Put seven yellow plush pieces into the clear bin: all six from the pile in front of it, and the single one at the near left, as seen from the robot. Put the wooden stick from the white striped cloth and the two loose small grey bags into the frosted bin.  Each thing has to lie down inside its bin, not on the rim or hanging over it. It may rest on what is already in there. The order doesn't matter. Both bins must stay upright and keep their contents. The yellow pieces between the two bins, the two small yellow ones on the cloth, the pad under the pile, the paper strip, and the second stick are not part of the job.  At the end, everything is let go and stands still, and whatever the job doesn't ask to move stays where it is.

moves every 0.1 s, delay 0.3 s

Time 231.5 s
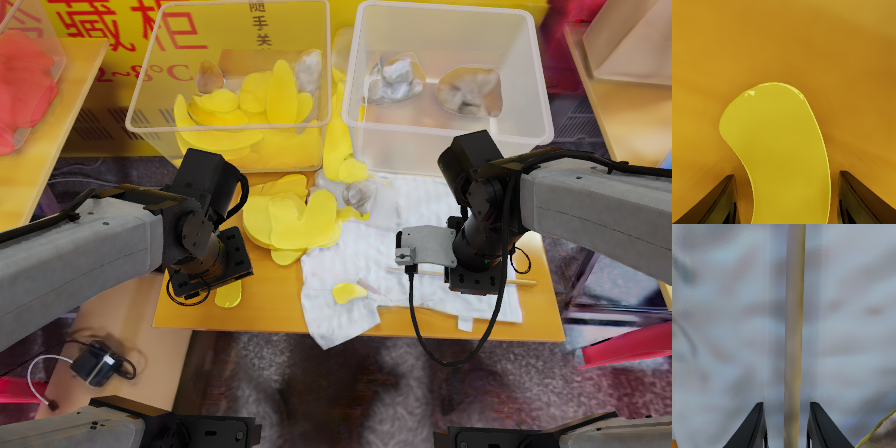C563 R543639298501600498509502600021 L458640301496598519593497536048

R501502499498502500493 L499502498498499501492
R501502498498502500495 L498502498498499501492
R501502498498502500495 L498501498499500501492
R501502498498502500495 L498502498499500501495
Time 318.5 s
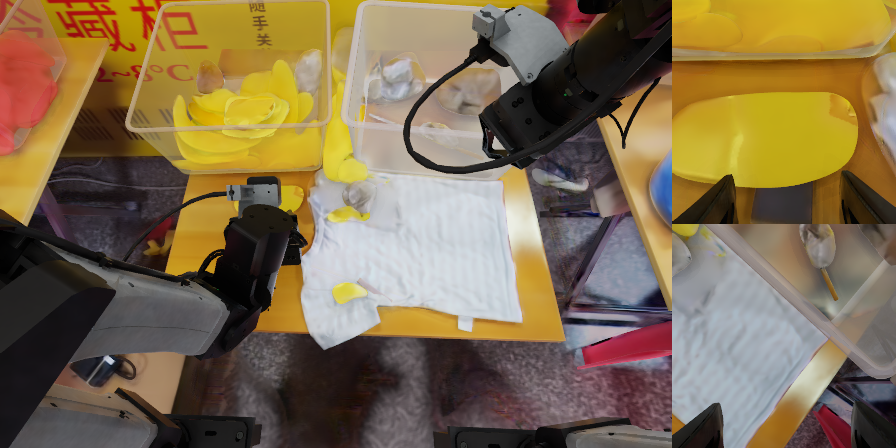C563 R550586324495594534580484557064 L476635325504552585600496498051

L499502501500501502500
L499501501
L499500507
L499500514
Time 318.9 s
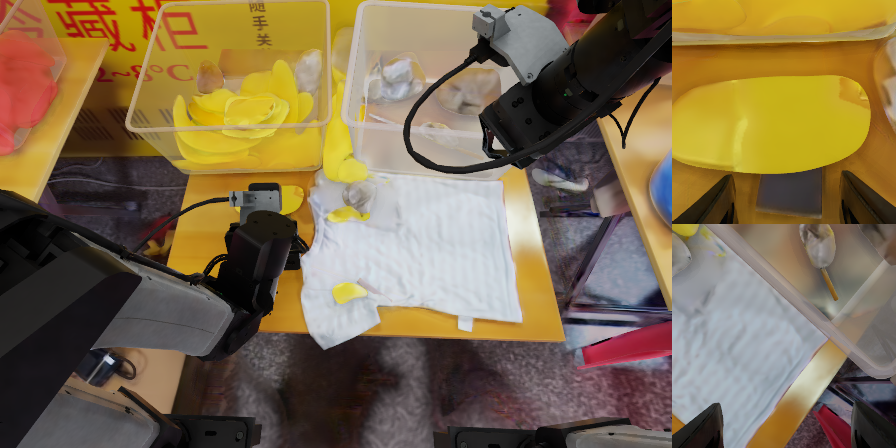C563 R550586324495594534580484557064 L476637324502553585600498499051

L500500519
L501500523
L502500517
L503500511
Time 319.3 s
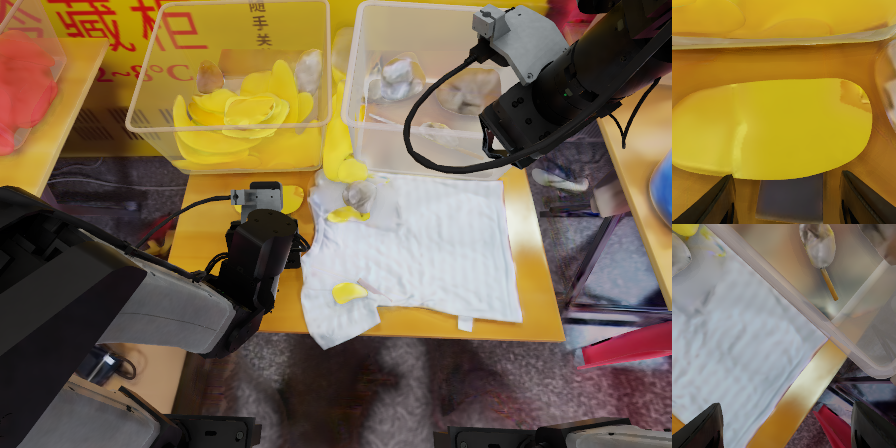C563 R550586324495594534580484557064 L475637325501553585600499499051

L503496503
L502493500
L502488502
L503483504
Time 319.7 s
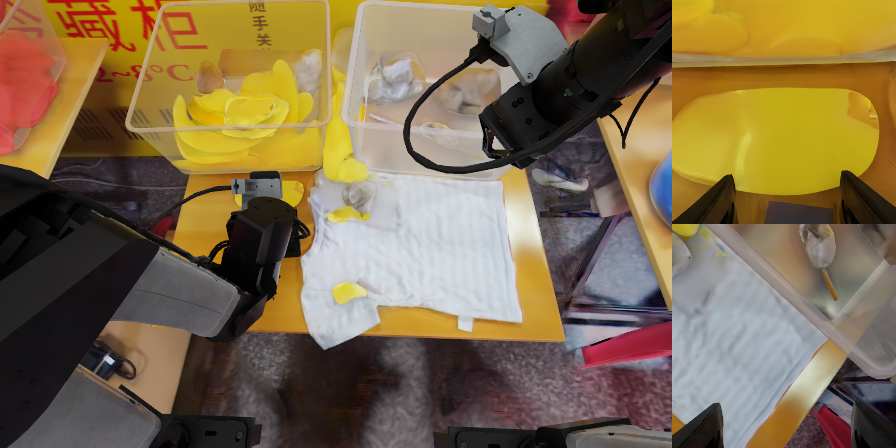C563 R550586324495594534580484557064 L475637329500553585600500500051

L504484515502502499495
L504484527503502498495
L504485535504502498492
L503490533502503499492
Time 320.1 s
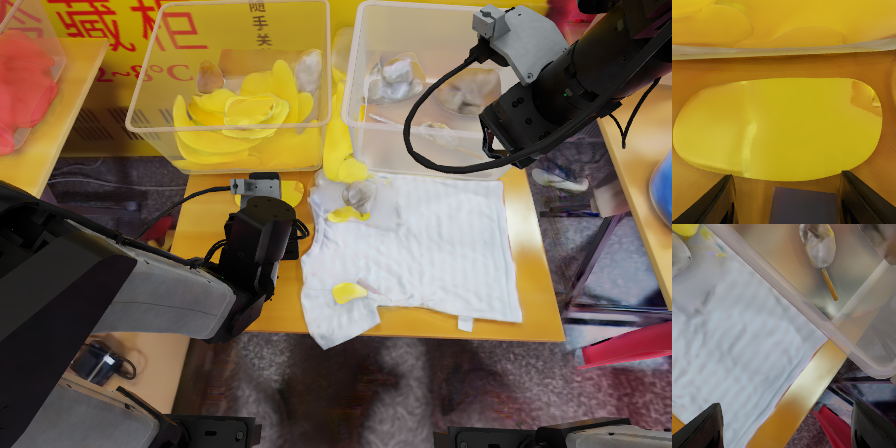C563 R550586324495594534580484557064 L474637328499556583600501500050

L503494527501504500492
L503493520501503499492
L503496514502503499492
L503499510502503499492
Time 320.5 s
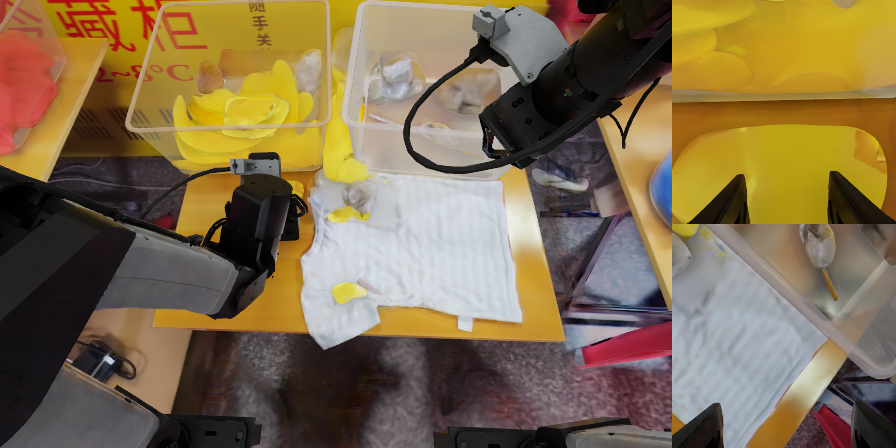C563 R550586324495594534580484557064 L474635335499554584600500501039

L503501509502503499492
L503501508502502499492
L502499508502502499495
L501502506
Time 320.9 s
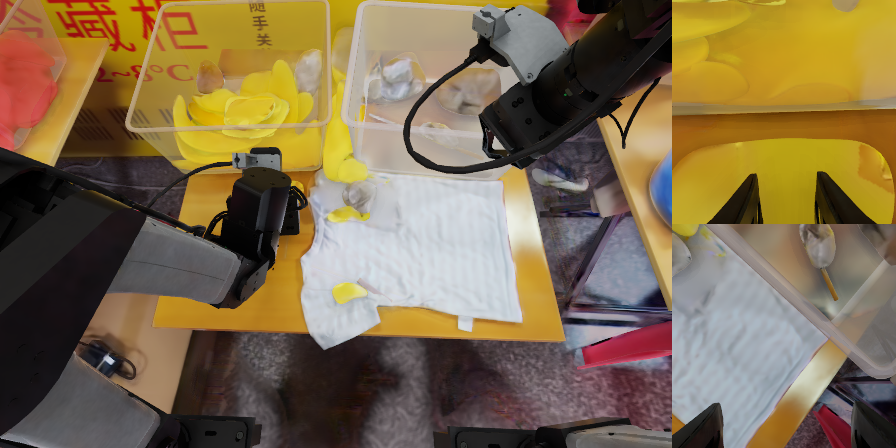C563 R550586324495594534580484557064 L475636337500555584600500500027

L501505504
L500507503
L499508501
L499507500
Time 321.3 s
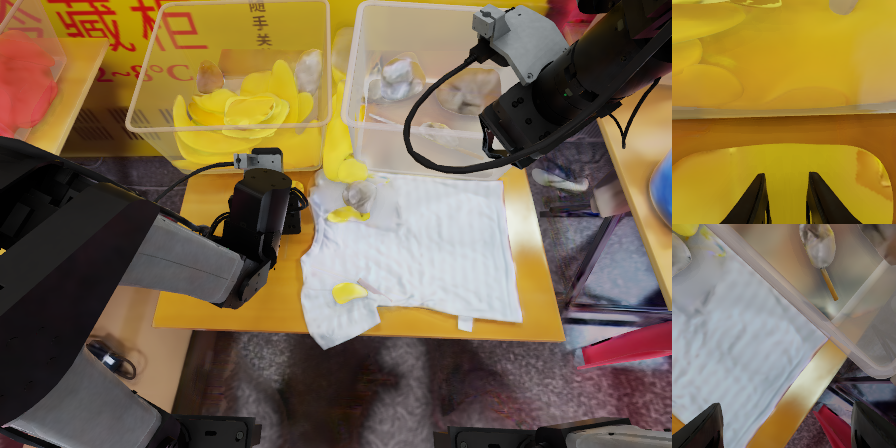C563 R550586324495594534580484557064 L475636338501553585600499499021

L499507499498502501500
L498507499498502501500
L498507499498502501500
L498507499497502501500
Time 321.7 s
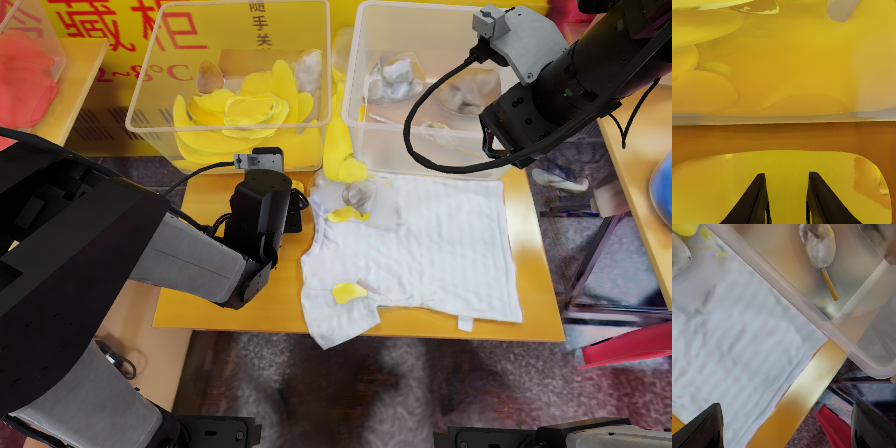C563 R550586324495594534580484557064 L475636339501551586600499499021

L498507499497501501500
L498506499
L498506499
L494505499
L490503499
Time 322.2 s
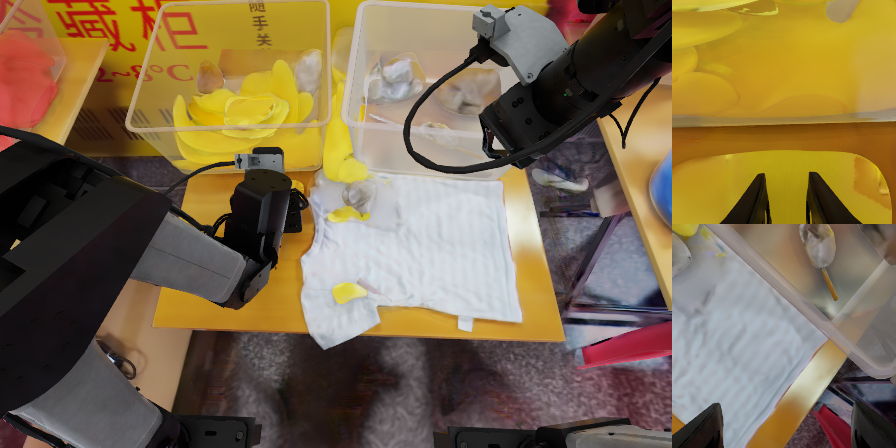C563 R550586324495594534580484557064 L475636339501551586600499499021

L483503498
L477503497
L470504495
L469504493
L475504493498502502500
L480504493498502502500
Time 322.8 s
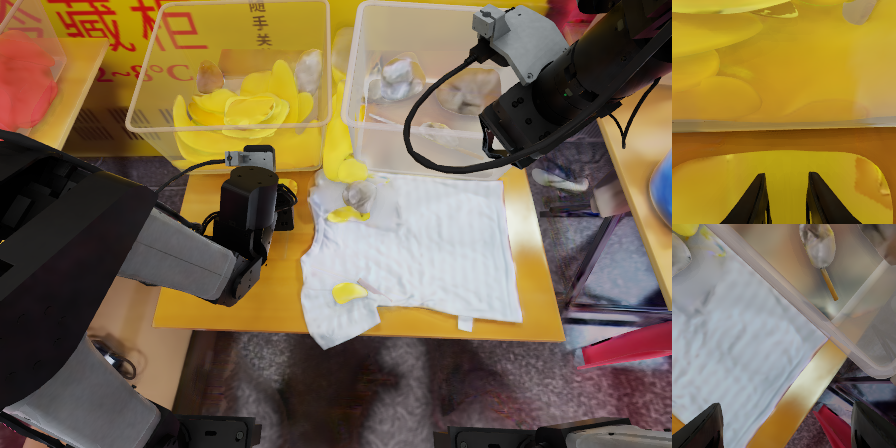C563 R550586324495594534580484557064 L472636340502551586600498499021

L482504493498502501500
L482504493
L483504493
L485504493
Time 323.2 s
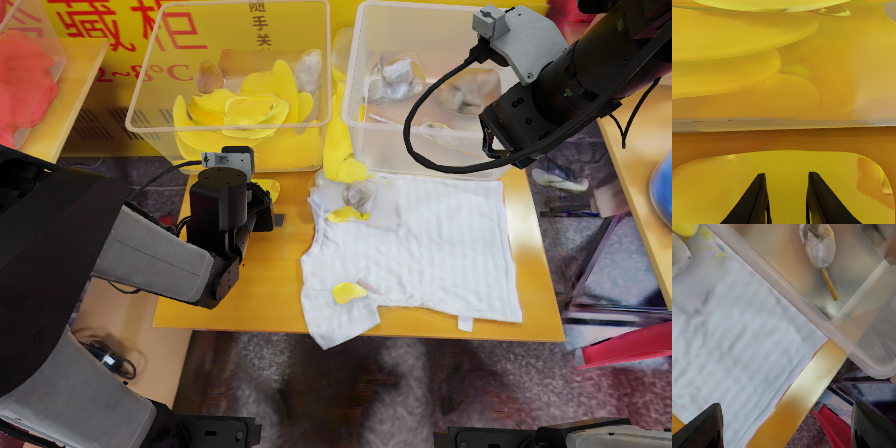C563 R550586324495594534580484557064 L464636340502551586600498498021

L488504493
L489504493
L488504493
L486504493
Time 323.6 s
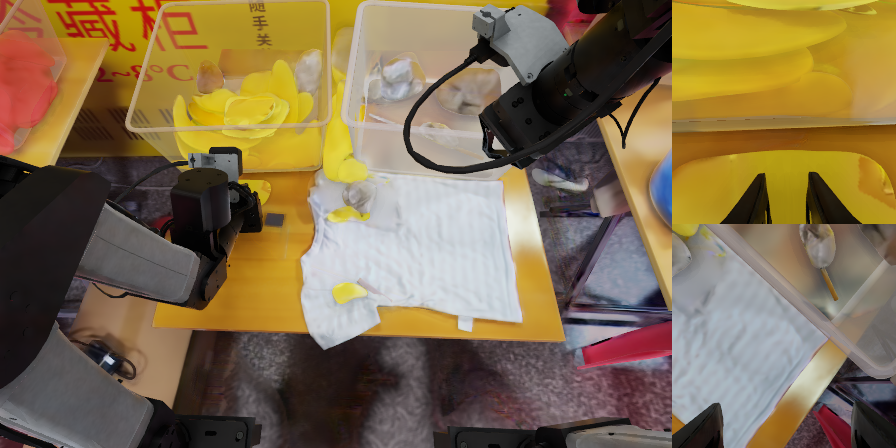C563 R550586324495594534580484557064 L460636340503551586600498497021

L486504493497499501500
L489504494497499501500
L492503494
L494502495
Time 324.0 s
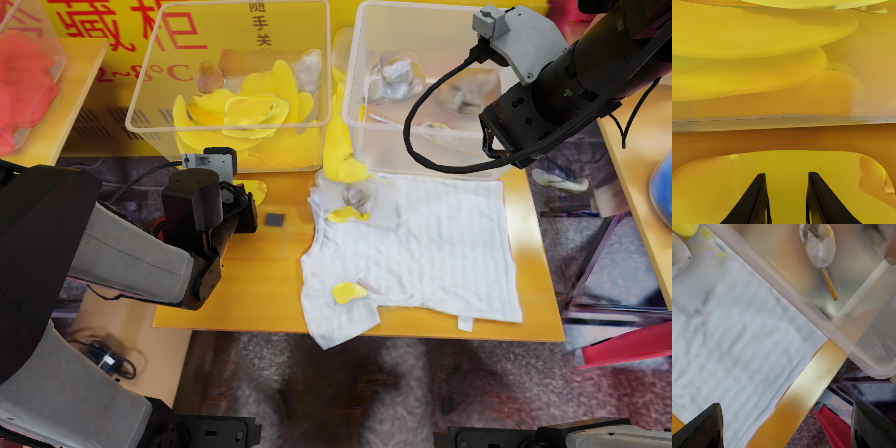C563 R550586324495594534580484557064 L458636339504551586600498497021

L494502495
L494502495
L494502495
L496502495
L497502495
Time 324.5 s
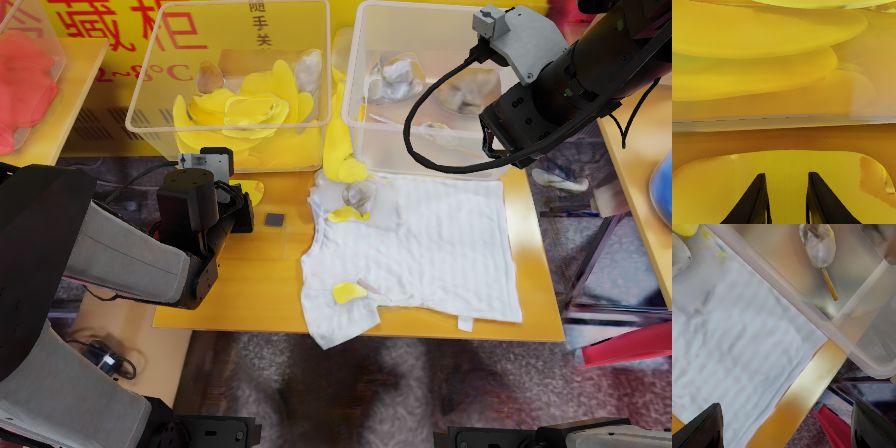C563 R550586324495594534580484557064 L457636340504551586600498497021

L497502495
L497502496
L498502498
L499502498
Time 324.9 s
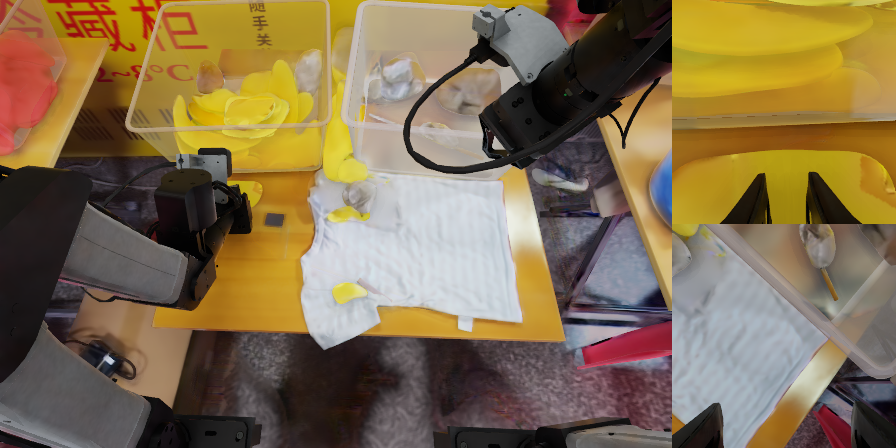C563 R550586324495594534580484557064 L456636339503552586600498497020

L499502499
L499502499
L499502495
L499503492498500501500
L500503486495500501500
L500503483493500500500
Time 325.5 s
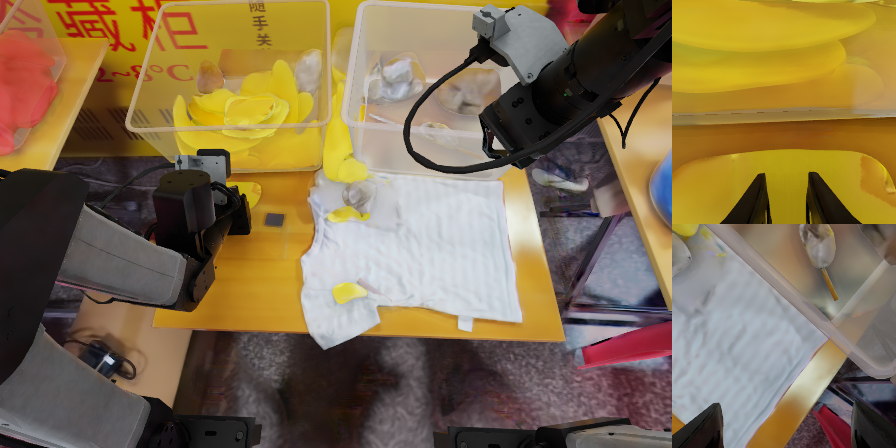C563 R550586324495594534580484557064 L456636338503552585600498498020

L501503476491500500500
L502503473489500500500
L503503470488500499500
L503503470488499499500
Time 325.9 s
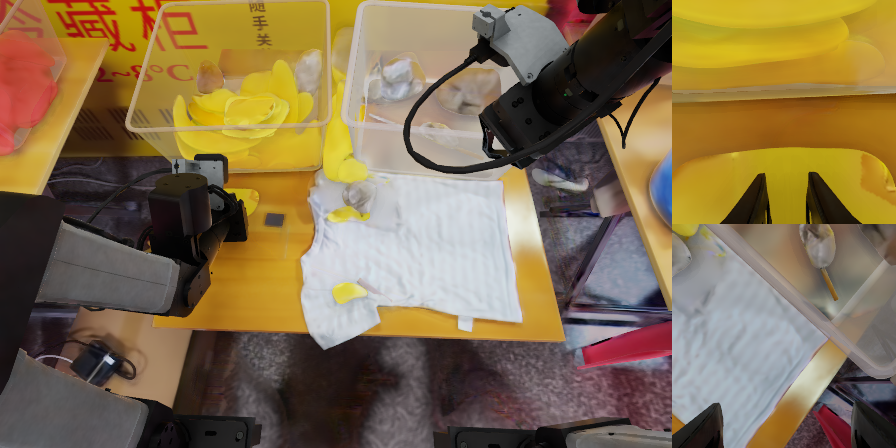C563 R550586324495594534580484557064 L455636334502557582600499498020

L505503470489500498500
L506503470489500498500
L507503476491501498500
L508499485495501498500
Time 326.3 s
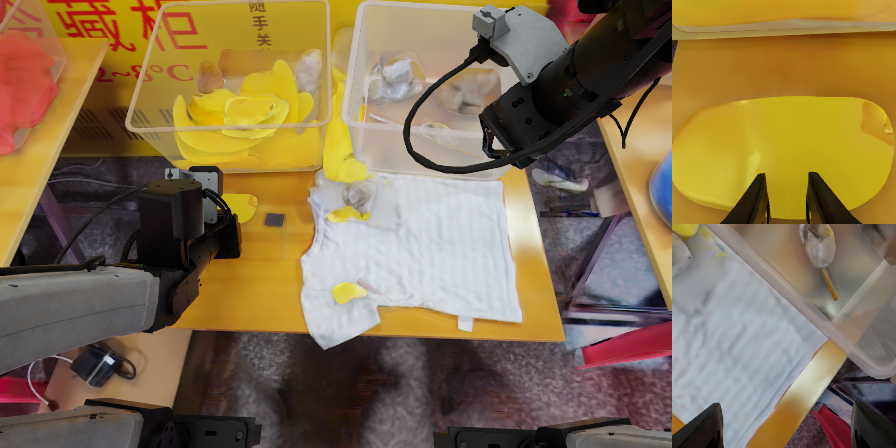C563 R550586324495594534580484557064 L454637324501568573600499499021

L508495495500501498500
L509491501503501498500
L509483507507501497500
L509475511510501497500
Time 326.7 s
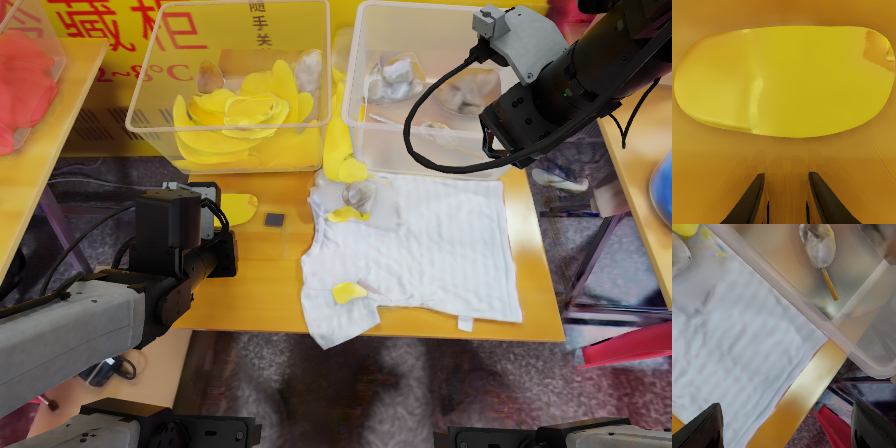C563 R550586324495594534580484557064 L454638317500576565600499500020

L508469512509503497500
L509462514508504498500
R494502501501502501513 L509465517506511501500
R489504503502503502513 L510466524507518503500
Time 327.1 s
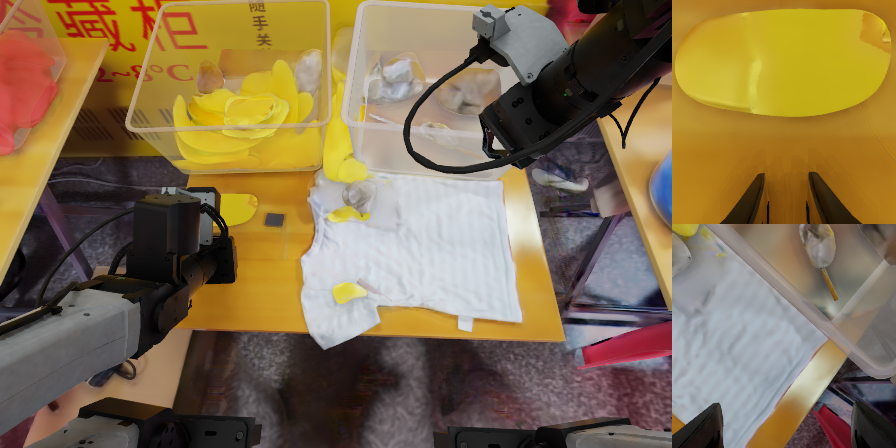C563 R550586324495594534580484557064 L454638313501577564600500500020

R480511504504505503507 L510471525505523504500
R476517503504508504500 L511475523504526505500
R475520502505511505500 L511477523503527506540
R476518502507513506500 L511479522502528507540
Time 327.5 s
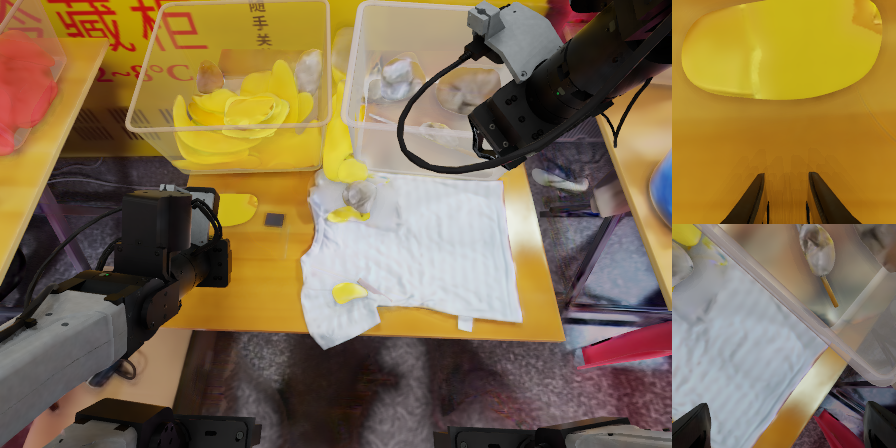C563 R548587326494593536581483556076 L453636311503581559600503492020

R477517501508515506500 L511479522503528507535
R478517501509516507500 L510479523503528506517
R479518502509518507500 L509480523503528506508
R481519502510519508500 L509480524503528506500
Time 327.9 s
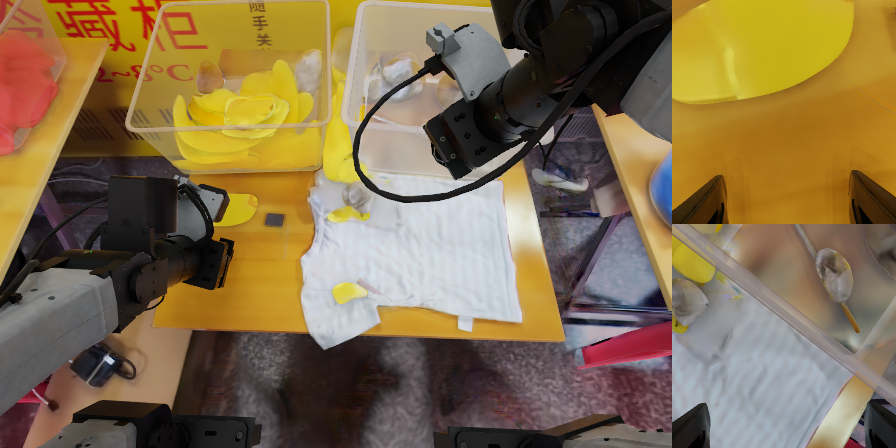C563 R538594329492590543585483550077 L454636311509586550595508469064

R482519502510519508500 L508481524503528506500
R483520502510519508500 L508481524504528507500
R484520502510519508500 L507482524504528507500
R484522503510520508500 L506483524503527506500
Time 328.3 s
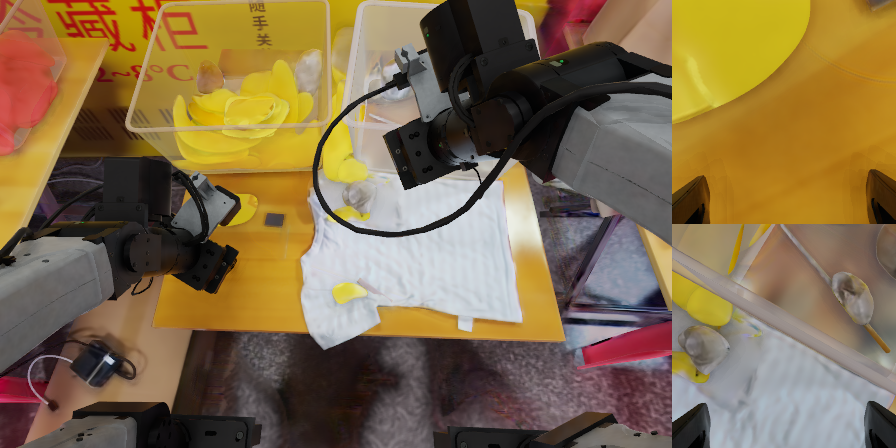C563 R529600331492583555592485536077 L454636310514592538584510446076

R485527503509520507500 L506483524503527506500
R486531503507519506500 L505484524503527506500
R488533503507519505500 L505485524503527506500
R489531504507518505500 L505486525503526507500
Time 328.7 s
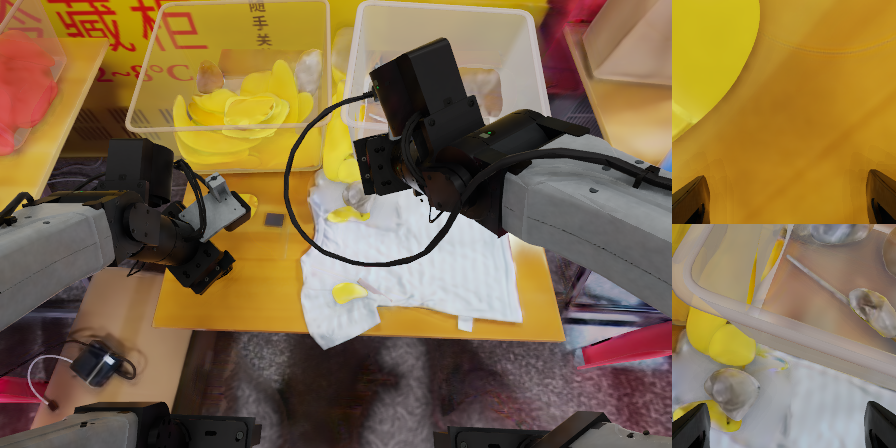C563 R521605333493574567598491520077 L455637309515596525566509426076

R491531503507516504500 L504487525503525507500
R494528502506514503500 L503487525504522506500
R497524501504512502500 L504487524505520506500
R499520500503510501500 L504488524505519506500
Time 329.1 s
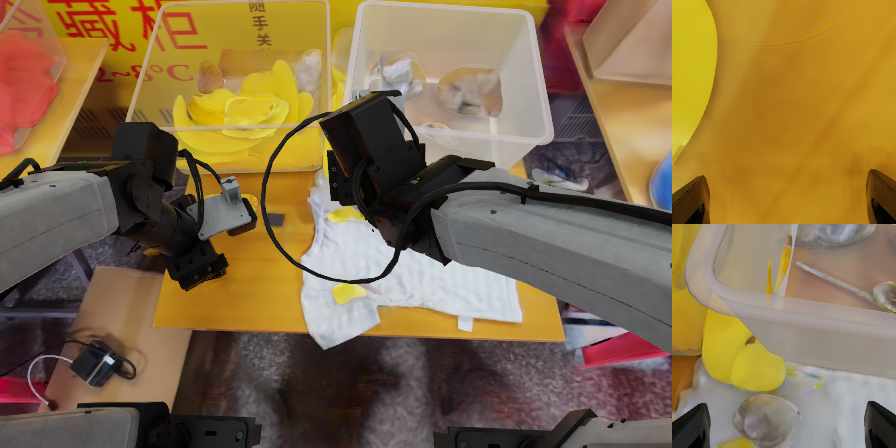C563 R514612335497567574600497507077 L455637308514598515549507413076

R500517500503508501500 L505489524505518505500
R501515499502507500500 L505489524505516505500
R502515498501505499500 L506489523505514504500
R502514498501504499500 L505489523505516504500
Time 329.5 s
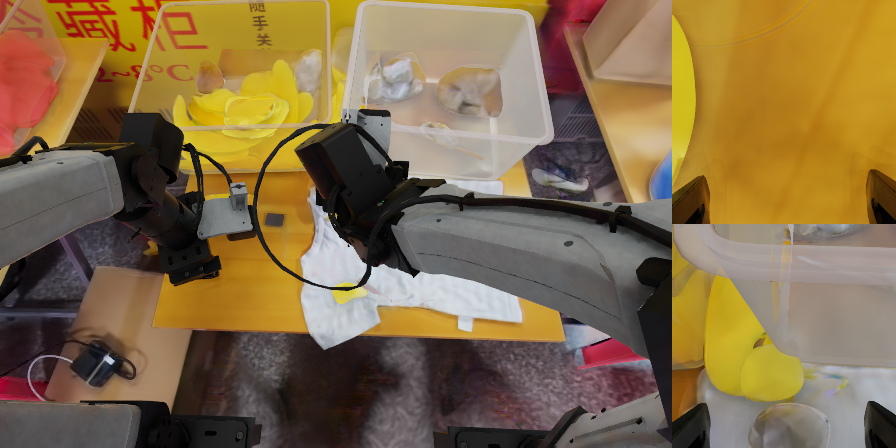C563 R511619336502563578600501496077 L454637308510599507529504404076

R502514499501504499500 L505490523504518505500
R502514497501503499500 L505491523504517505500
R503514497500503499500 L506490524505515504500
R503512496 L506490524505512503500
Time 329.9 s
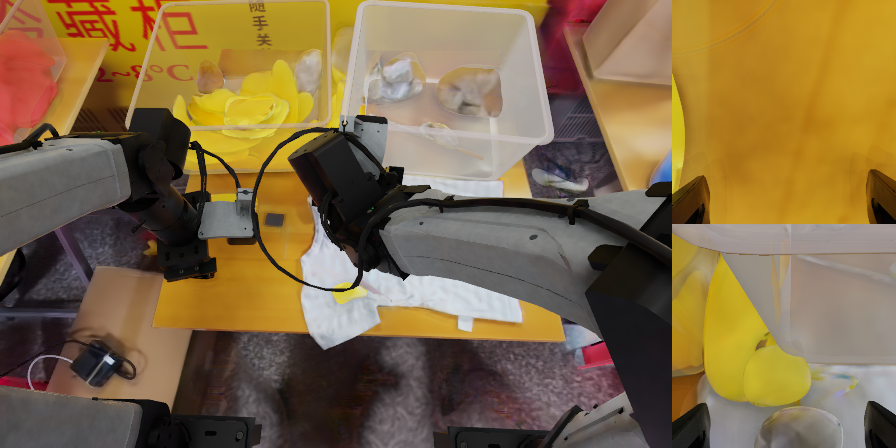C563 R510622337504561579600502493077 L453637307507600501516500401076

R503510497 L506490524506509502500
R503509497 L507490524507506501500
R503508497 L507490522508504500500
R503507497 L507490523508503500500
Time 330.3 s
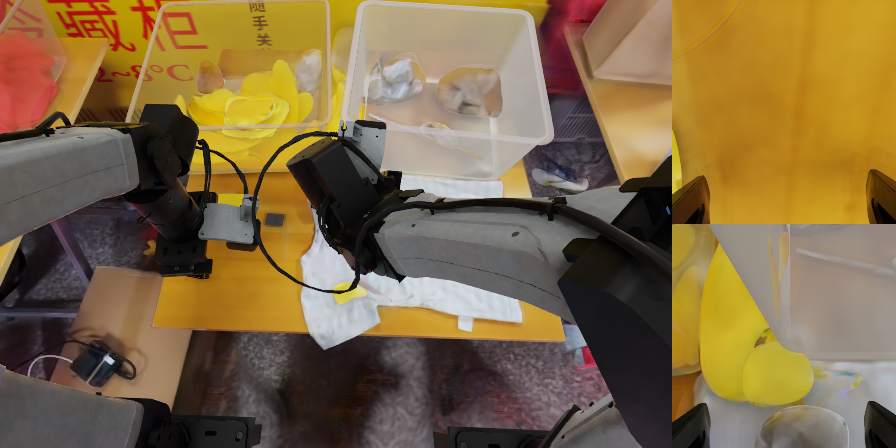C563 R510624337505561579600503492077 L453637307502600497504497400076

R504507497 L508490522508503499500
R503507497 L506492518506502499500
R503506497 L504496511504501499500
R502504498 L503498508
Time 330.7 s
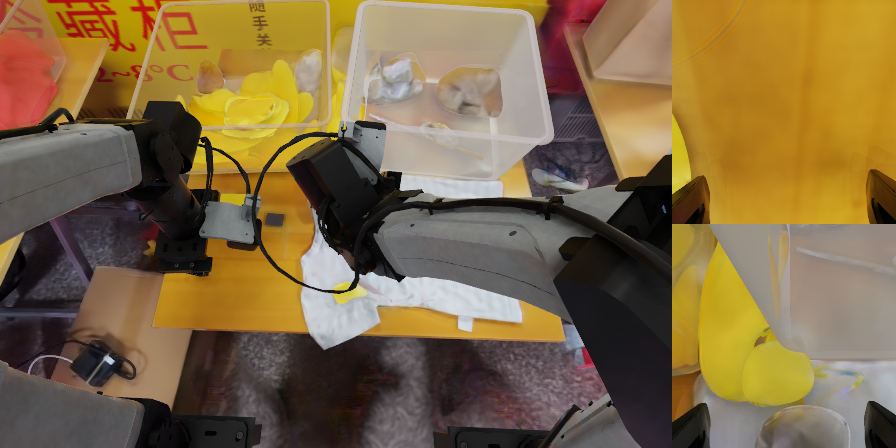C563 R510624337505561579600503491077 L453637308501600497502497400076

L502499504
L501500502
hold
hold
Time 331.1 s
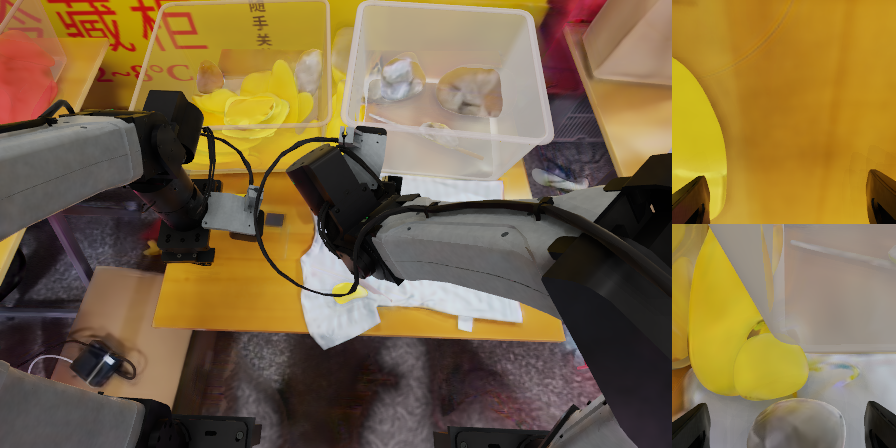C563 R510626336507561579600502490077 L454635312501600502500502400076

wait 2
R500500500500499500507 L501500500502496498495
R500500500500499500507 L501500501503492496495
L501500499505486492492
L501500497506481490492
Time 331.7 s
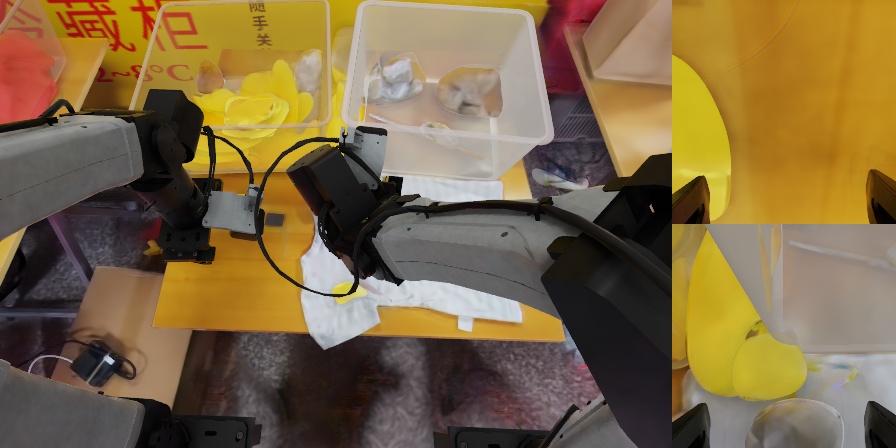C563 R511626336507560579599502490078 L454635313501600503500503400075

L500500494506477488492
L500498495507475487492
L500498496507474487492
L501498496506474486492
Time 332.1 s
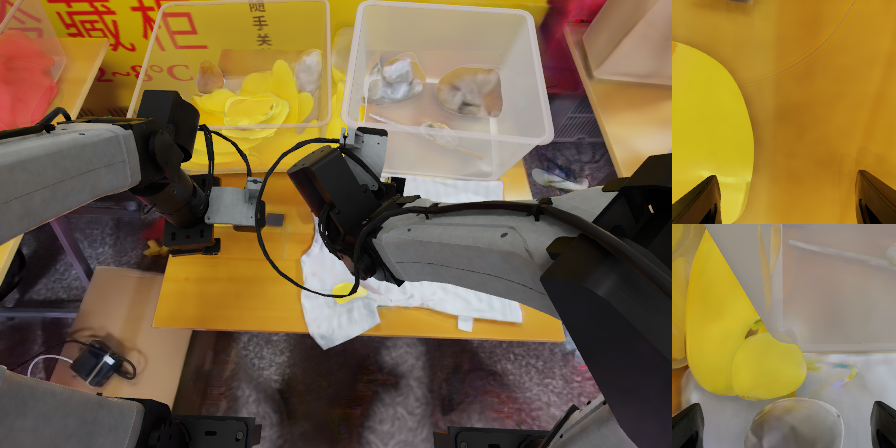C563 R511626336507560579599502490083 L455636316506599511509510401064

L500499497506474486492
L500499497506474486492
L500500497506474486492
L500499498506474485492
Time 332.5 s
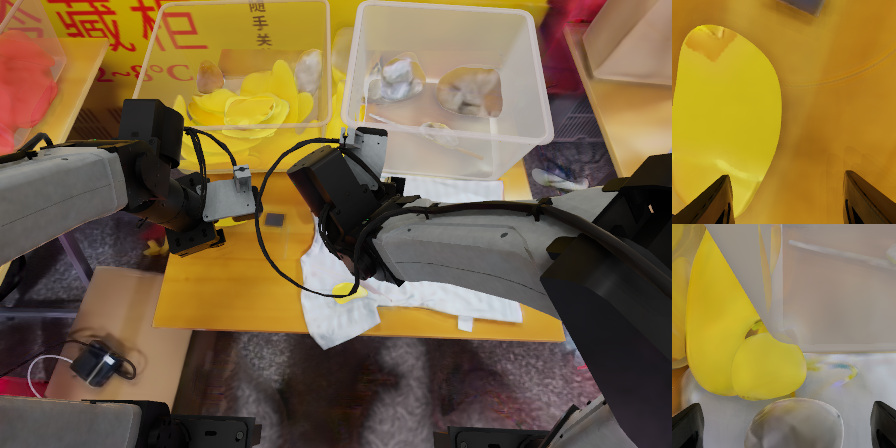C563 R511626336507560579599502490083 L455635318513597522529517406054

L499500498505474485492
L499500499505473485492
L499500499505473485492
L498500499506473485492
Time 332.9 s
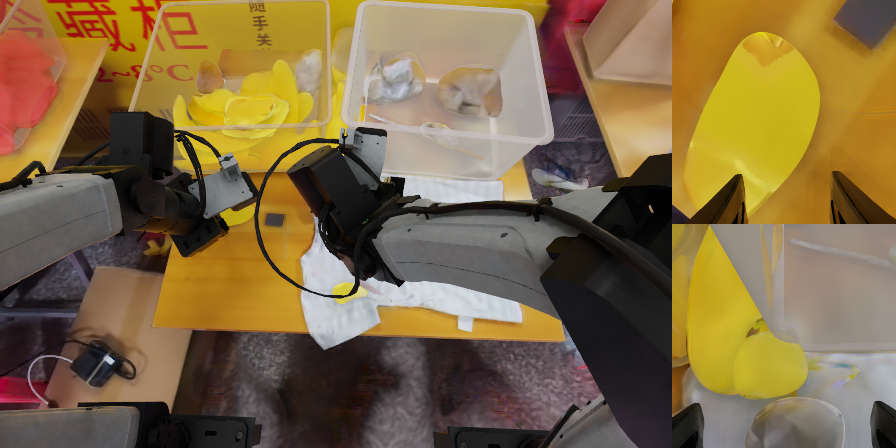C563 R510626336506561579600502491083 L456635321518591537554522419040

L498500500506474485492
L498501500505474485492
L498502501505474486493
L497502501505474486500
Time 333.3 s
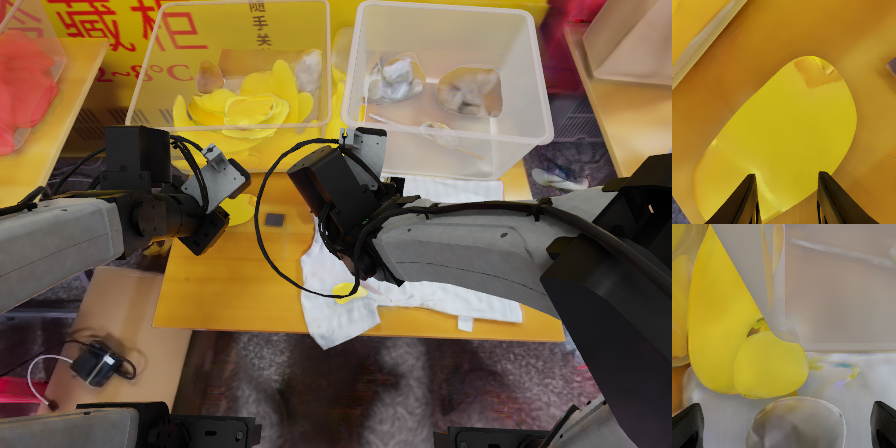C563 R510626336506561579600502491083 L456634325519584550574522436028

R501503501500496499500 L497503501505474487500
R503508502501491499500 L495505501504473487500
R503514500499489498500 L494508501503473487500
R505519499498489497500 L493511501502472487500
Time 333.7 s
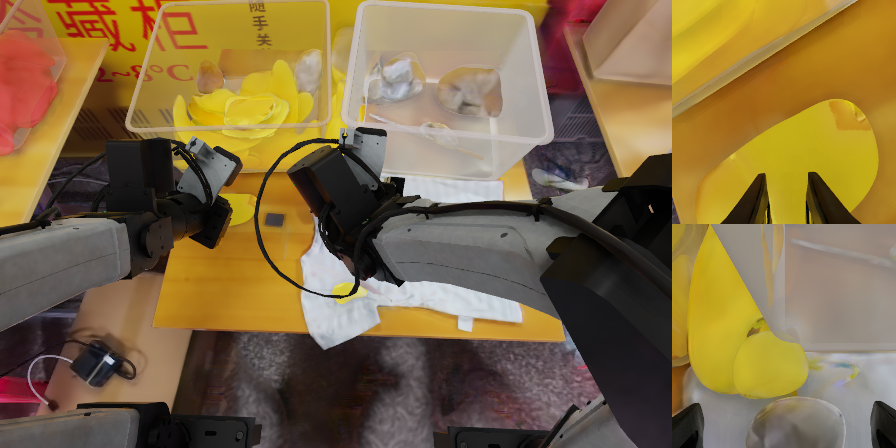C563 R510626336506560580600502491083 L456632330518575563588516455020

R502519498497492496500 L492513500502472487500
R501522497495495495500 L491512501503472487500
R502523497494497495500 L490514496500478491500
R503520497495499496500 L490517492498485495500
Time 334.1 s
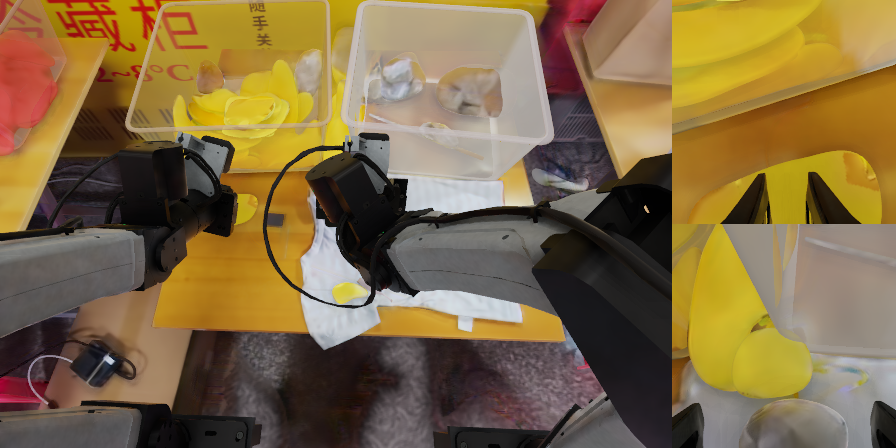C563 R511628336498559581600503500083 L457631335513567574597507477020

R503515498496499497500 L490517489497490498500
R504513499497500498500 L492518489497493499500
R503512499497500498500 L493515488497494500500
R504511499497500498500 L494515488497495500500
